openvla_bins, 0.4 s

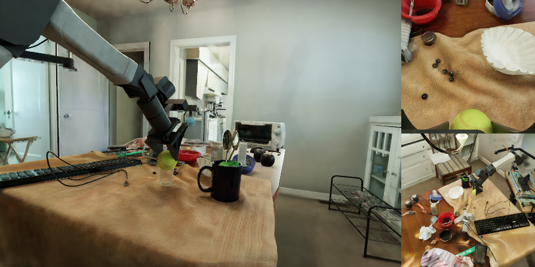R -107 73 640, 32 72 62, 84 9 -53, 59. Camera 235, 5 -99 -9

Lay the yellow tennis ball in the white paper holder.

158 99 143 143 154 101 166
